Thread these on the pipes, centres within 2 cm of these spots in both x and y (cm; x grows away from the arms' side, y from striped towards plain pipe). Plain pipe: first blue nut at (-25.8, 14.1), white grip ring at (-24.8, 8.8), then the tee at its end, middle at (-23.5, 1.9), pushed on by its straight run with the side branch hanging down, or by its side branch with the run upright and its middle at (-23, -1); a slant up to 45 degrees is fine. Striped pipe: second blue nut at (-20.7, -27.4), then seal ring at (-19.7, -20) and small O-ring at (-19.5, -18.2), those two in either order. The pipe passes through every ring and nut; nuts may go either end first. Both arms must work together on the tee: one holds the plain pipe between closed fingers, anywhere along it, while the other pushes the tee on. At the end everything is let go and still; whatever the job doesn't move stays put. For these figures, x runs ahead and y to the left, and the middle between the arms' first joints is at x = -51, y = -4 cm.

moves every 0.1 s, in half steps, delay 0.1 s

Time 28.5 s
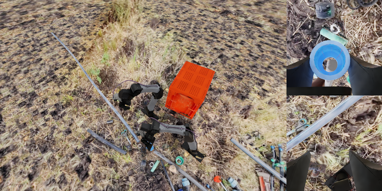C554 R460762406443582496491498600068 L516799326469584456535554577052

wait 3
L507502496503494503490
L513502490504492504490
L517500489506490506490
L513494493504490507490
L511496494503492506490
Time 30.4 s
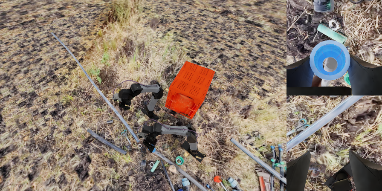C554 R460762406443582496491498600068 L520800323470585456530552580052

L504512501
L504514501
L501514501
L501514501
L503514500499500496490
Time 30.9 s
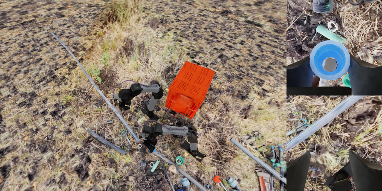C554 R460762406443582496491498600068 L520802323468584456528553580052

L504516501496500493490
L507516499490500484490
L510516496485500476490
L507514493480500472490
L499510496479500473490
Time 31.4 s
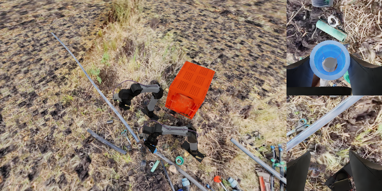C554 R460762406443582496491498600068 L523802321476585453533553578052

L497504494482500481490
L494502494485502490490
L503500492487502493490
L513502485487502493490
L528506478490502493490
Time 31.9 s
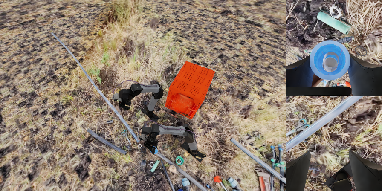C554 R460762406443582496491498600068 L525803319483583447537555575052

L543506472492504494490
L554498461496506499490
L564500454499506501490
L567502451500510503490
L567504451501512501490
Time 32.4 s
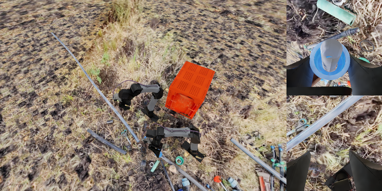C554 R460762406443582496491498600068 L537804311480582446535557574052

L563506455501514499490
L553506462501512496490
L544508471501512496490
L526508483500510494490
L520506486499510493490
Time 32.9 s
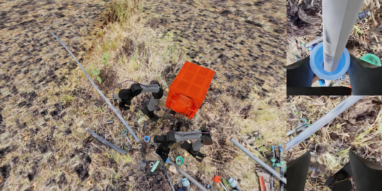C554 R460762406443582496491498600068 L548805304475582449536557574052

L519506485499508493490
L520504483497506494490
L517504486499506496490
L514504489497504494490
L514504489499504493490
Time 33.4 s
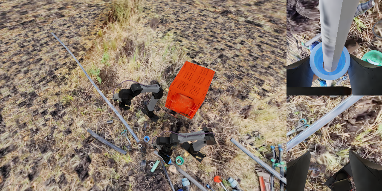C554 R460762406443582496491498600068 L551805301475582449537557573052

L514504489497504494490
L514504489499504496490
L509504492499504496490
L503502494497504494490
L500502497497504494490
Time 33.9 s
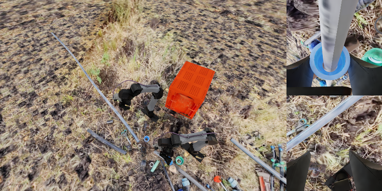C554 R460762406443582496491498600068 L554805299475582449537557574052

L500502497497504494490
L500502497497502494490
L500502497497502494490
hold
hold
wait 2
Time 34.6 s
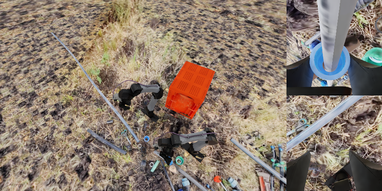C554 R460762406443582496491498600068 L554805299475583449539556573052

hold
hold
hold
hold
hold
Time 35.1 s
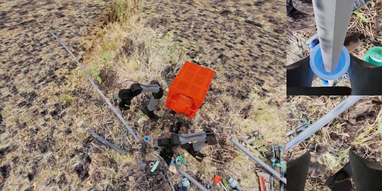C554 R460762406443582496491498600068 L554806299477583449540556572052

L497498500501500501527
L499498501501500501527
L499498501501500501523
hold
hold
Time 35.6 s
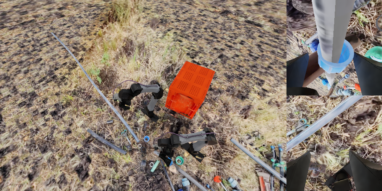C554 R460762406443582496491498600068 L554806299477583449540556572077

L497498500
L497498500
L500482514501500504500
L503468525
L494454548504496516500
L484444566505494528500
L472452578510490541500
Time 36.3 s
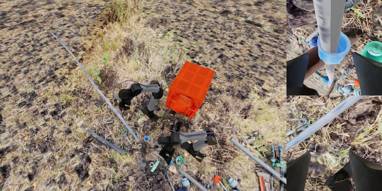C554 R460762406443582496491498600068 L554801305476583450540555573077

L467462580512486550500
L463478579518482552500
L457486576519480554500
L456496572522478554500
L458504569521478553500
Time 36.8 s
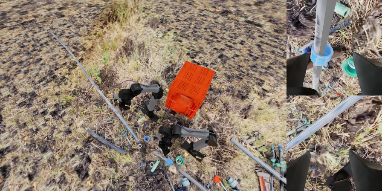C554 R460762406443582496491498600068 L544796321453577456517557580077

L464516563519480548500
L473530558519480543500
L474536554519482540500
L474538551519482540500
L476542549519484537500
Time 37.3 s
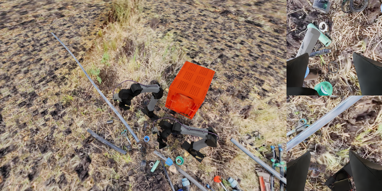C554 R460762406443582496491498600068 L532797334432562462491545589077

L478546546518484536500
L478552544518486536500
L481554541517486534500
L484556538515488533500
L484558535515488533500
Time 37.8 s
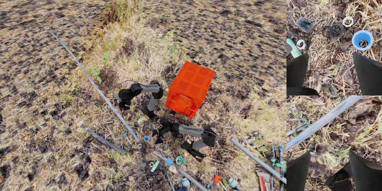C554 R460762406443582496491498600068 L522801345417543466473523594077

L487558532514490531500
L488560528515490530500
L490560527514492528500
L494558523511494526500
L506554514506496514500
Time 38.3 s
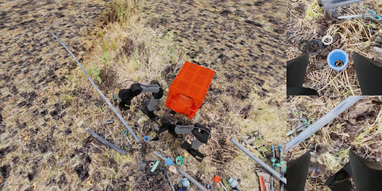C554 R460762406443582496491498600068 L514806354408520466465497594077

L511554506501498507500
L510548502500498506500
L511550500499500501500
L514552500497500500500
L514546500497502500500
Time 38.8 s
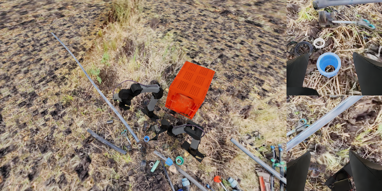C554 R460762406443582496491498600068 L511810355407513465464488592077

L514546500496502499500
L514544500496502499500
L514540500
L517538497494502494500
L518530496493502493500
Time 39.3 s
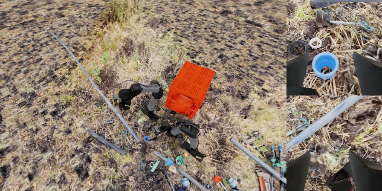C554 R460762406443582496491498600068 L510813356407509465464485592077

L520526497493502493500
L520526497493502493500
L520526497493502493500
L520526497493502493500
L516522499494502494500
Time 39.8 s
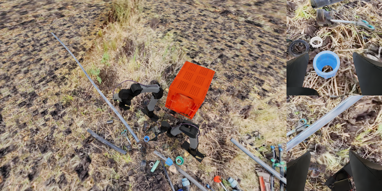C554 R460762406443582496491498600068 L511815355407510465464487592077

L510512502
L504504501
hold
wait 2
L492514500
L483528497497502500500
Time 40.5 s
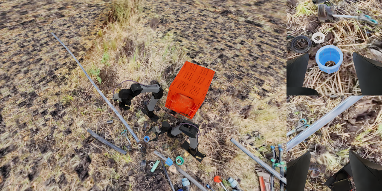C554 R460762406443582496491498600068 L512817355407510466465488593077

L479540496
L477534497
L475522497
L475506497
L472500500
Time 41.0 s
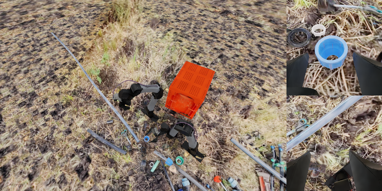C554 R460762406443582496491498600068 L512826355407512466465493593077

L469496500504502504500
L469500500504502504500
L470500498504502504500
L470500501506500506500
L472498500506500506500
